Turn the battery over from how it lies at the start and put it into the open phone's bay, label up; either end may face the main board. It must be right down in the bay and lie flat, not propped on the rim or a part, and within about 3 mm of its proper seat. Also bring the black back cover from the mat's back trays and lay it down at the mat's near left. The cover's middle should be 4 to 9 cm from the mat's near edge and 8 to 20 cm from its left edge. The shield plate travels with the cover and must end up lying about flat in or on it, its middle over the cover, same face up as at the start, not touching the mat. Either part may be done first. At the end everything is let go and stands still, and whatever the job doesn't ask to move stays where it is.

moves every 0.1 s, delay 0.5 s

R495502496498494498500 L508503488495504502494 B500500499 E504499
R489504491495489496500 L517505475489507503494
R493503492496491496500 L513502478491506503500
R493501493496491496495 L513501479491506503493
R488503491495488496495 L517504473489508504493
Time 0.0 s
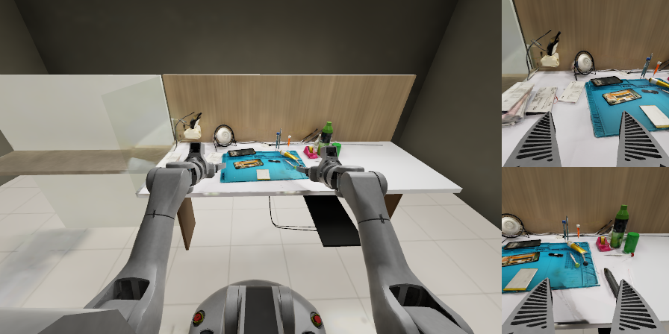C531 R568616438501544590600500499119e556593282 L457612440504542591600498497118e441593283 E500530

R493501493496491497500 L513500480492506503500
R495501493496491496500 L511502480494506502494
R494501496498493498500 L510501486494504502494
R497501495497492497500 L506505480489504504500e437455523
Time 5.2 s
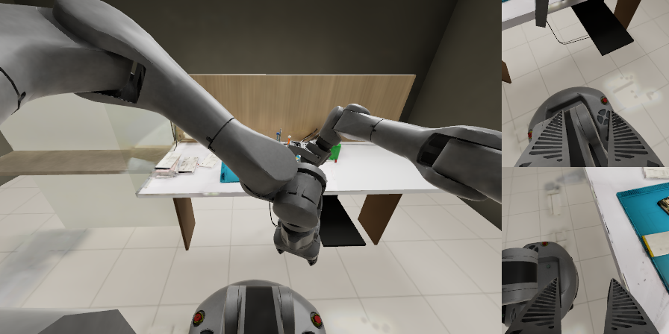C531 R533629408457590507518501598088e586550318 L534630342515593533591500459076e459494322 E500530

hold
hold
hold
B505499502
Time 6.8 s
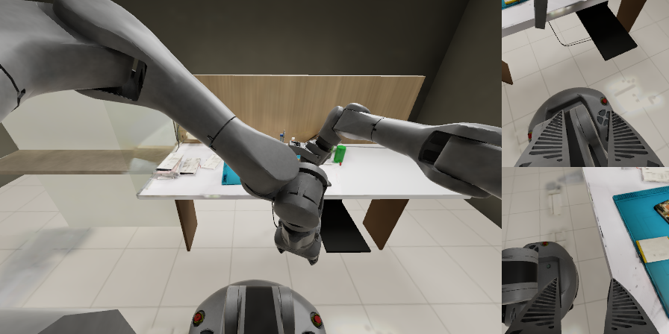C531 R530629411457590507517500598088e584550322 L532631345515593534591500459076e457494325 E500530

B522494510
B521495510
B521495510
B521495510
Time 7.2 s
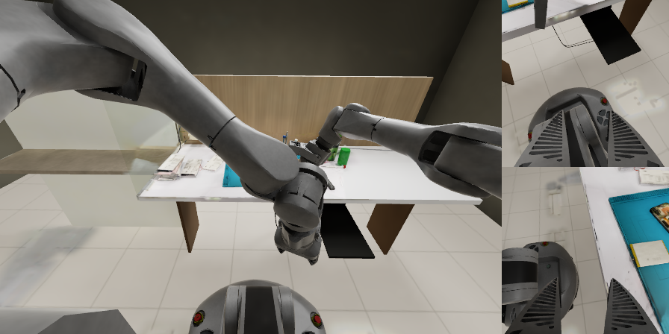C531 R530628407457590508519500598088e583548317 L531629341516593533591500457076e456492322 E500530

B522494510
B522494510
B522494510
B522494510
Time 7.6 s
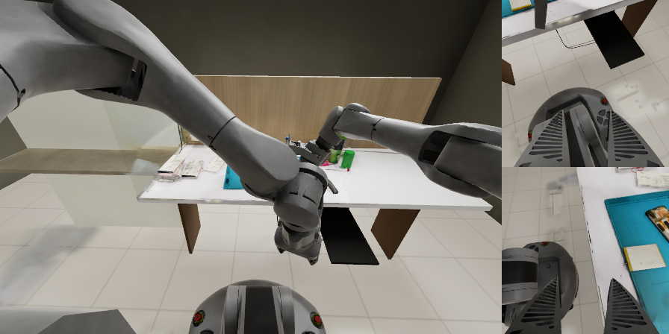C531 R533628408457590507517500599088e587549319 L534630343515593534591500459076e459493322 E500530

B522494510
B522494510
B522494510
B522494510
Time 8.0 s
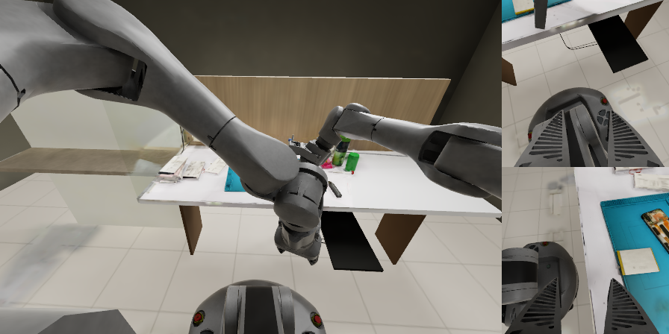C531 R532626410457590507518500598088e585547321 L533628344516593534591500458076e458491324 E500530

B522495510
B521495510
B521495510
B521494510
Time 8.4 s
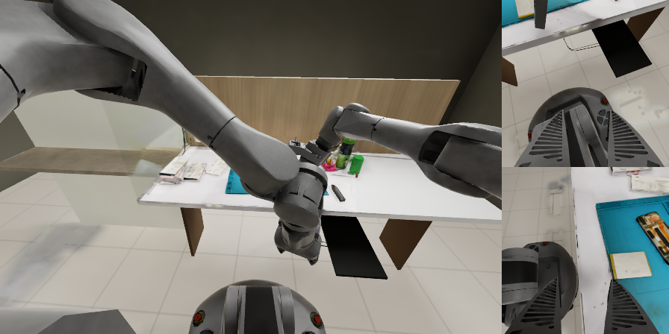C532 R532634409457590508518500598088e585555319 L533636343516593533591500458076e457499323 E500530

B521494510
B522494510
B522494511
B522494510
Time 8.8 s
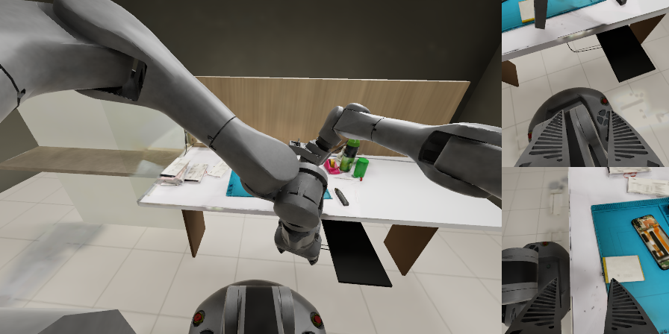C531 R535633411457590508518500598088e588554321 L536635345516593533591500458076e460498325 E500530

B522494510
B522494510
B522494510
B522494510
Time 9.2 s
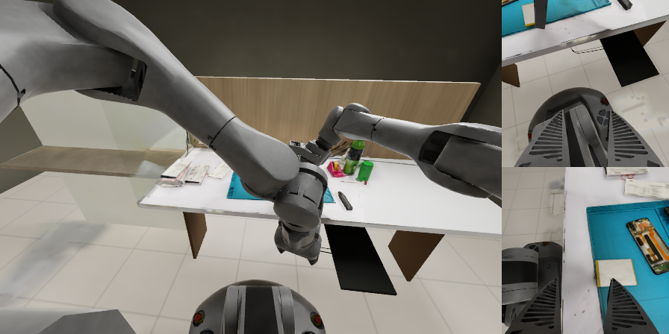C531 R537629412457590507517500598088e591550323 L538631346515593534591500459076e463494326 E500530

B521494510
B521494510
B521494510
B521494510
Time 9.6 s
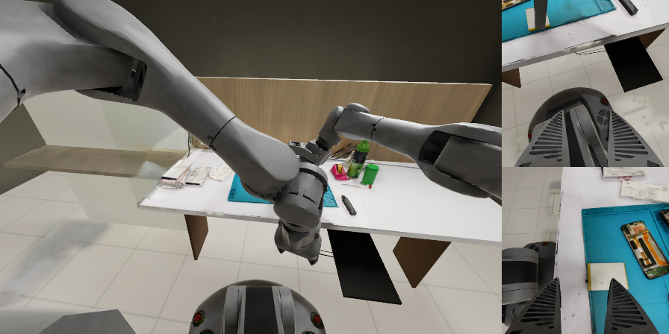C531 R531627410457590508518500598088e584548320 L532629344516593533591500458076e456492325 E500530

B522494510
B522494510
B522494510
B522494510
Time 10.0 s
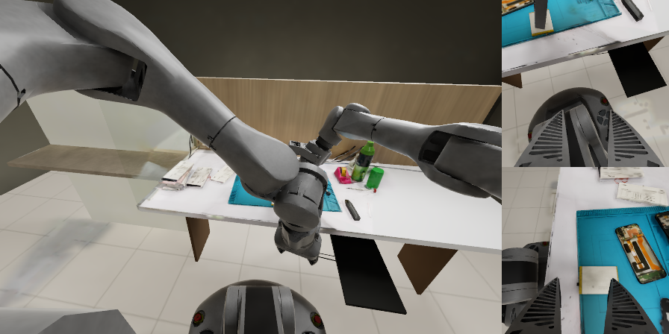C531 R529634406457590508518500598088e583555316 L531636340516593533591500458076e455499321 E500530

B522494510
B521494510
B521494510
B521495510
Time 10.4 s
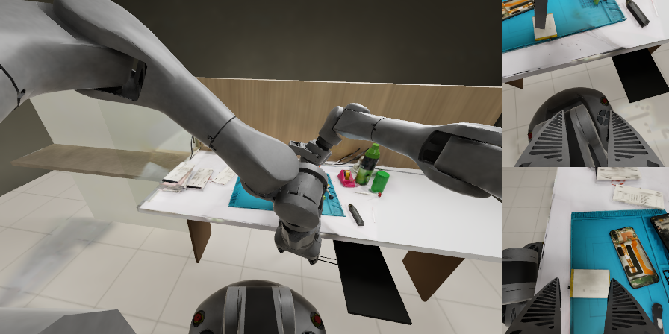C531 R531625408457590507517500598088e585546319 L532627342515593534591500459076e457490322 E500530

B521495510
B522495511
B522495511
B522495510
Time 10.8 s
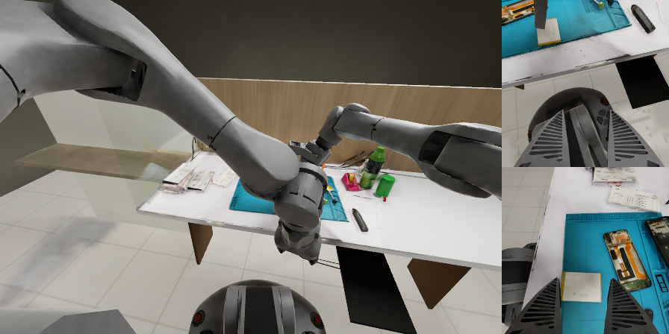C531 R532629410457590508518500598088e585550320 L533631344516593533591500458076e457494324 E500530

B522495510
B522495510
B522496510
B522496510
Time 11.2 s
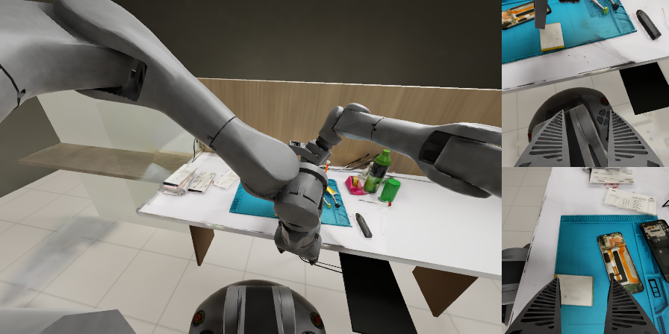C531 R533628408457590508518500598088e586549318 L534630342516593534591500458076e459493322 E500530

B522496510
B522496510
B522496510
B522496510
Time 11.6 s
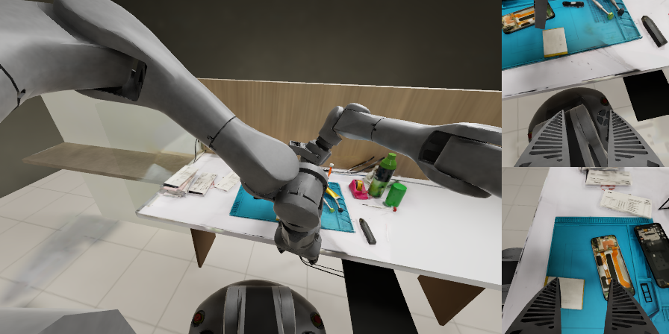C531 R532627408457590508518500598088e586548318 L534629342516593534591500458076e458492322 E500530

B522497510
B522497510
B522497510
B522497510
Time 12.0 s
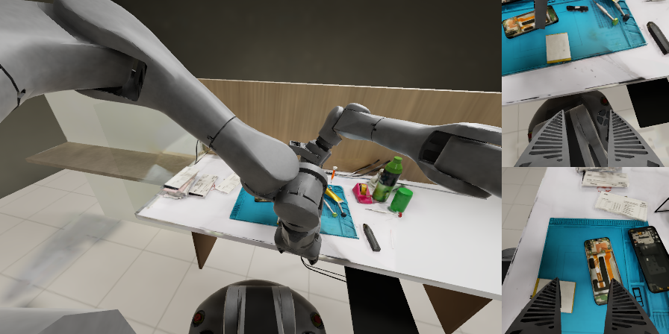C531 R533625409457590508518500598088e586546319 L534627343516593533591500458076e459490324 E500530

B522496510
B522496510
B522496510
B522496510
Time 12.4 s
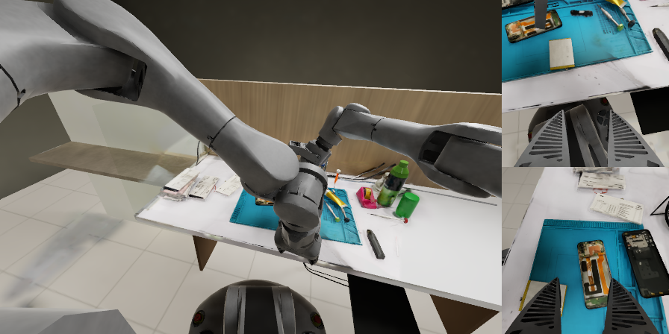C531 R534627406457590508518500598088e587548316 L535629340516593533591500458076e459492321 E500530

B523497510
B523497510
B523497510
B522496510
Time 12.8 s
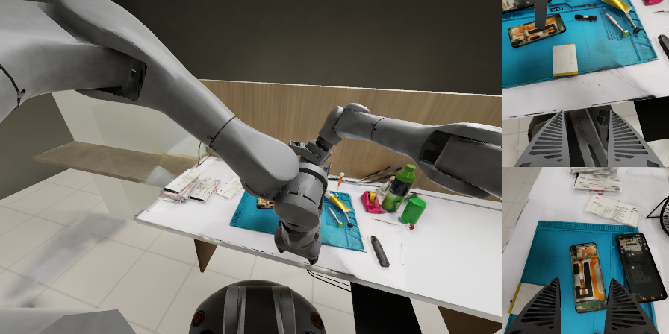C531 R533629409457590508518500598088e587549320 L535630343516593534591500458076e459493324 E500530

B522496510
B522496510
B522496510
B522497510
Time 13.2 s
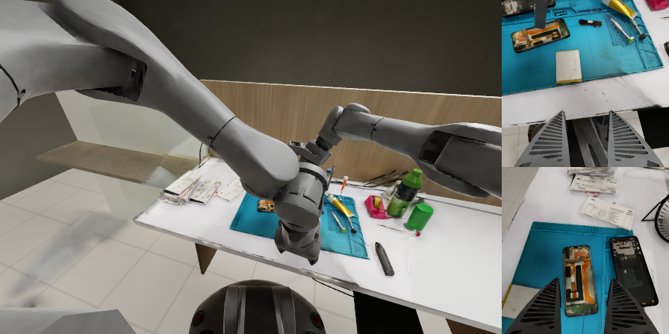C531 R534629405457590508518500598088e587550315 L535631339516593533591500458076e460494320 E500530

B522497510
B522497510
B522496510
B522496510
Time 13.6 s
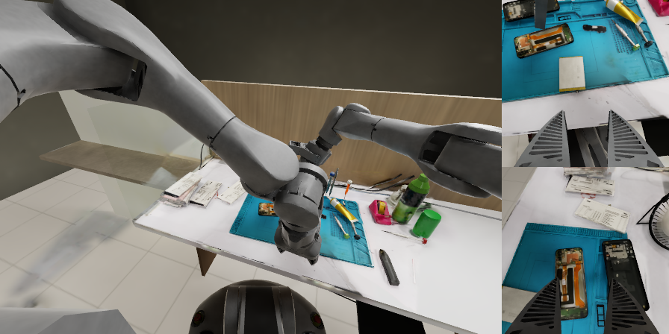C531 R534626409457590508518500598088e587546319 L535627343516593533591500458076e459491323 E500530

B523496510
B523496510
B523496510
B522496510
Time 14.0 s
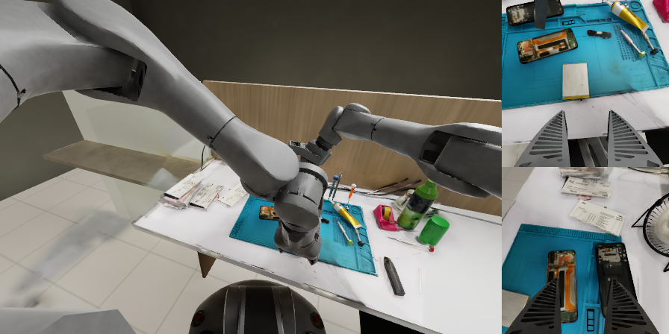C531 R535628411457590507517500598088e589549321 L537630345515593534591500459076e462493325 E500530

B522496511
B522496510
B522497510
B517498507
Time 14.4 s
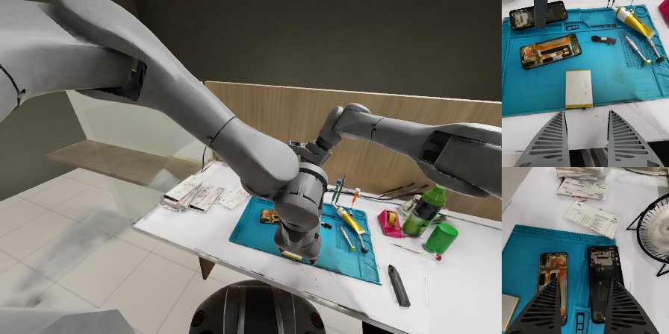C532 R530630407457590508518500598088e583550317 L531632341516593533591500458076e456495322 E500530

B513498504
B508499502
B505500501
hold
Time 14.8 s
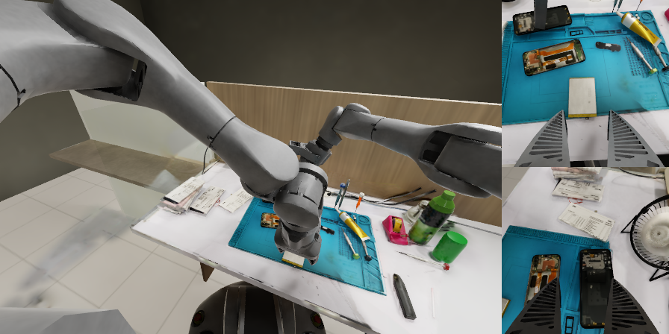C532 R532628410457590507517500599088e586548321 L534630344515593534591500459076e458493324 E500530

hold
hold
R500502502 L500502501
R500504503501499500500 L500505501
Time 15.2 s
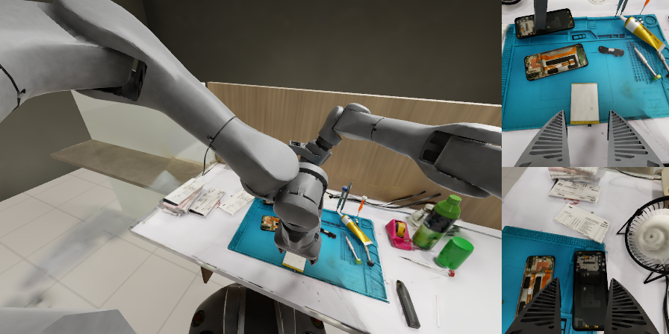C531 R531626403457590508518500598088e584547313 L532628337516593533591500458076e457491317 E500530

R499506502 L500506501e510496497
R500506501 L501505500e512493496
R501508500 L502501503
R501509501500499499500e498496502 L501503503
R500510502501498499500e498496502 L500506503
R499498506 L501504501
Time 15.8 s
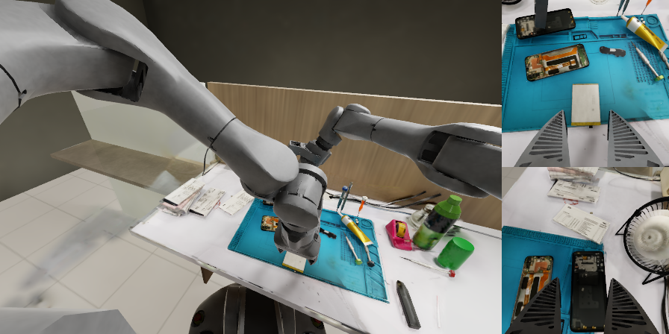C531 R531626404456590508518500598088e583547313 L532629337515593533591500458076e457491317 E500530

R498501503 L501505500e507499499
R499505503 L501506500e508500499
R498506503500499501500 L501505502500499500500
R498505500 L501503502
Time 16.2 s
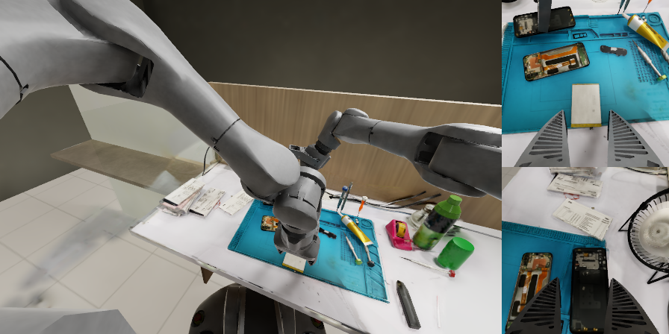C531 R531630404457590507516500599088e582547314 L532631338516593534591500458076e460490316 E500530

R499507497e501499500 L500505500
R500509497e501499500 L499507498
R499503504 L500508498
R498502503 L501505499
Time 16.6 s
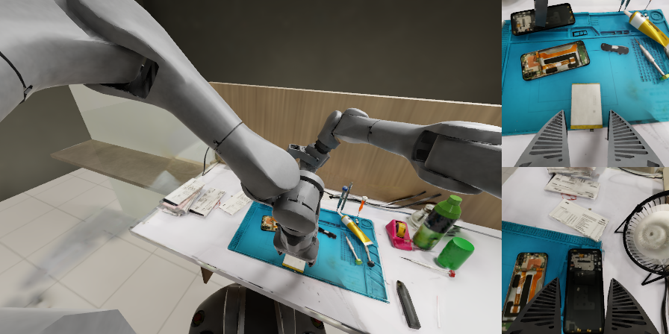C531 R531630406457590509516498599088e581547314 L532633339516593534591500458076e462490316 E500530

R498504500 L501505499
R499507499 L501506499
R499507498 L501505499
R499507498 L501504499
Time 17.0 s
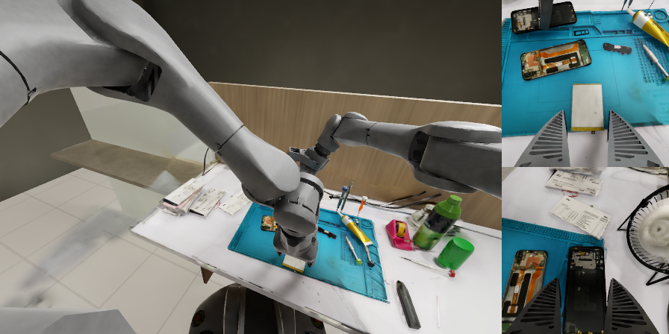C531 R531633405456590508515499599088e580547314 L532634339515593534591500459076e462491316 E500530

R499507498 L501504499
R499506498e503500499 L501503499
R499504497e504499499 L501502499
R499496503
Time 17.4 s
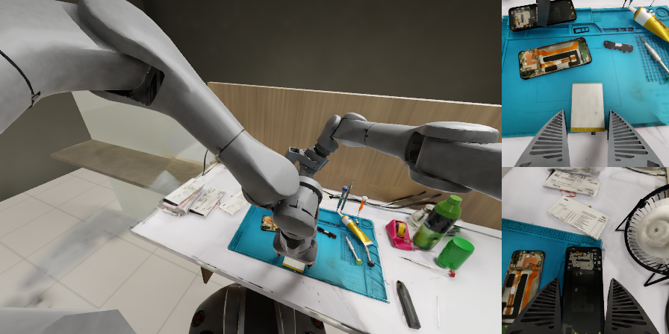C531 R531634406456589509515498599088e578547315 L532636339515593534591500459076e463493317 E500530

R501499502
R502501501
R499501498
R500501498
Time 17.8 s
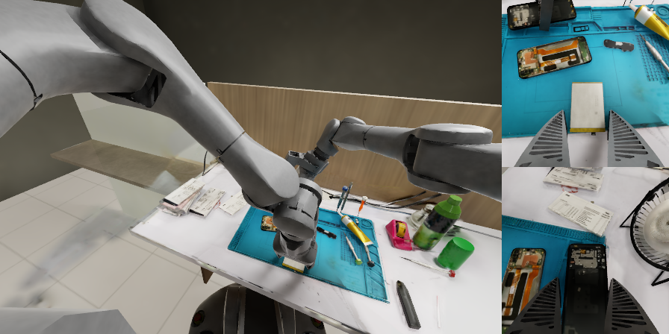C531 R531636405456590508515499599088e578547315 L532637339515593534591500459076e463493317 E500530

R501501499
hold
hold
R501502499
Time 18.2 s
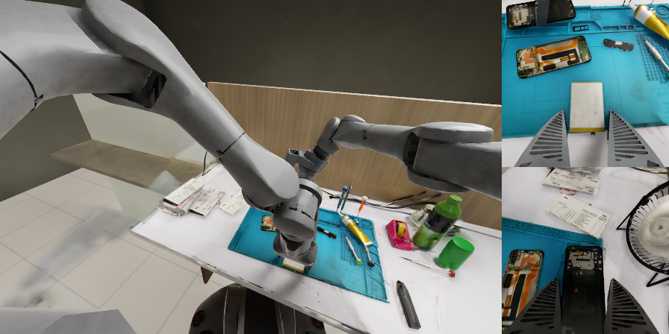C531 R531635406456589508515498599088e578547315 L532637339515593533591500459076e463494317 E500530

R501502499
R501502499500500501500
R501502499
R499500500501500501494 L500500500500500500494
R497499501501500501494 L500500500500500500494
R498499501500500501488 L500500500500500500488
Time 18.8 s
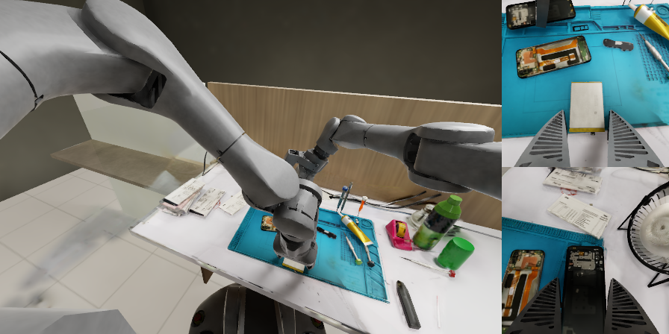C531 R531635406456589508515498599088e578547315 L532637339515593533591500459076e463494317 E500530

R498498501500500501488 L500500500500500500488
R496498500500499501488 L500500500500500500488
R497499500500500501488 L500500500500500500488
R499499500500500500494e503498500 L500500500500500500494
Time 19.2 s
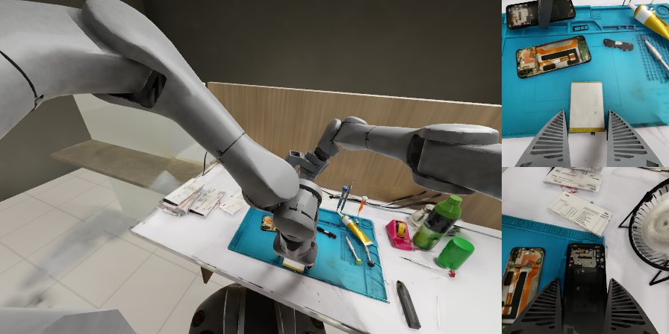C531 R532636405456589508515498599083e580547314 L532637339515593533591500459072e463494317 E500530

R500500500500500500494 L500500500500500500494
R502487503501500499494 L495480502500500497494
R502476503501500500504 L489460503499500494504
R503472497 L480462509499499488500
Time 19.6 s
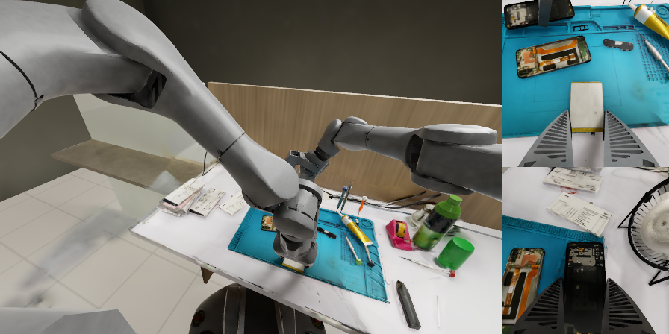C531 R531636406455589508515498599074e579547314 L532637339515593533591500459059e463493317 E500530

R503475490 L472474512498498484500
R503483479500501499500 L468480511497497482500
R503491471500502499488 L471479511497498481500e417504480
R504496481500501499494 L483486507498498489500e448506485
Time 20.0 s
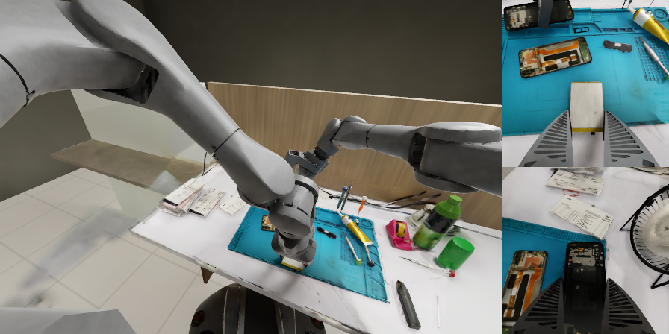C531 R530634405455589508514498599074e582546314 L531633339518593533591497459058e458491317 E500530

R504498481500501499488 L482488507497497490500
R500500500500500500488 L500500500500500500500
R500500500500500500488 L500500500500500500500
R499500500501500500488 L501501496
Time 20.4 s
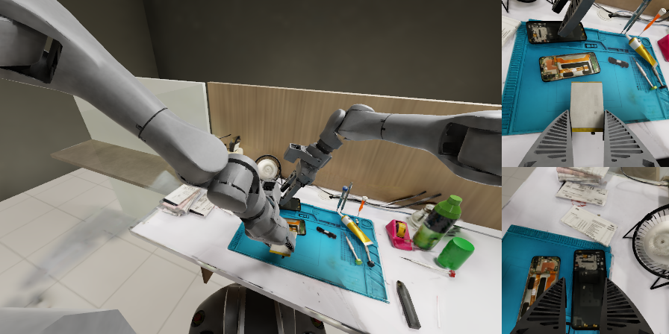C531 R529627398455589508515499599064e593541311 L520624343538587530588475460058e434485313 E500530

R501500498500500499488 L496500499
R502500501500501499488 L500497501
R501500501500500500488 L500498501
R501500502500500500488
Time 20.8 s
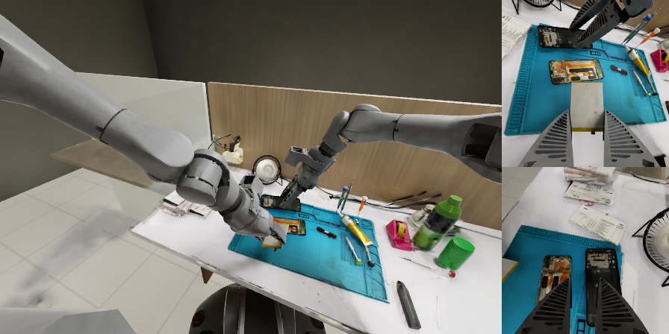C531 R531630399455589508516499599045e601544314 L518625352545584529586467461058e422490317 E500530

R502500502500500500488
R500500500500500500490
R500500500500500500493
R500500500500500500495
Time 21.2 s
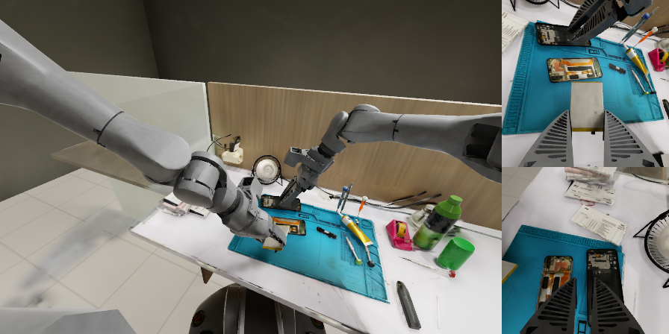C531 R531630398455589508516499599025e601544314 L518625351546584528586466461058e421491317 E500530

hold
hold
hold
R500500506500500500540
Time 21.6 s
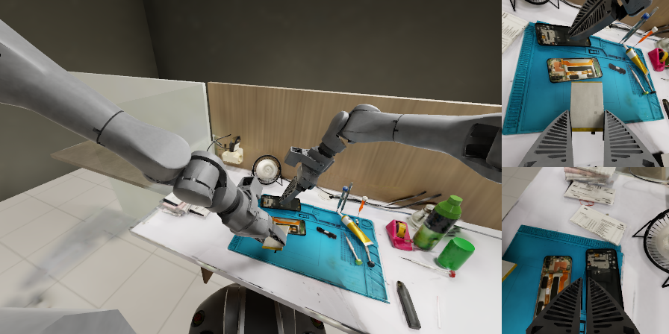C531 R531630399455589508516499599005e601544314 L518625351546584528585466461058e421491317 E500530

R500499511500499500540
R499499513500498500540
R499499514499499500528
R499499508500499499517
R498500507500499499519
